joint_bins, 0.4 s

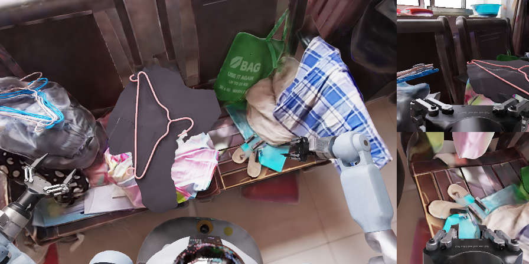R joints -40 32 8 92 0 -7 -73, 449 -287 154, 15 49 -86, 99 -3 16, 32. L joints 92 -69 -102 -116 -27 30 75, 302 458 383, 89 -36 -29, -37 -93 0, 104. Camera 132 20 1319, 30 2 -95, 7 -100 0

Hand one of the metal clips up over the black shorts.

197 156 70 80 106 169 97 77 128 128 128 128 128 128 128 255
